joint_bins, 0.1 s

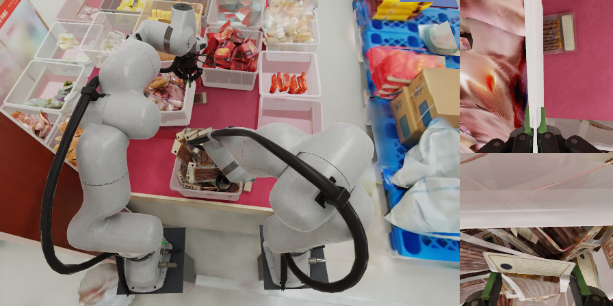R joints 13 -6 33 -162 95 160 54, 277 -1 141, 7 48 -88, -99 13 0, 72. L joints -5 36 -12 -79 10 107 -11, 669 115 250, -11 8 -99, -10 -99 -7, 7. Camera -158 -46 1181, 45 -1 -89, -3 -100 0

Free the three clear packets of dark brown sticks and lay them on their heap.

128 116 127 123 115 121 144 201 128 128 128 128 128 128 128 0
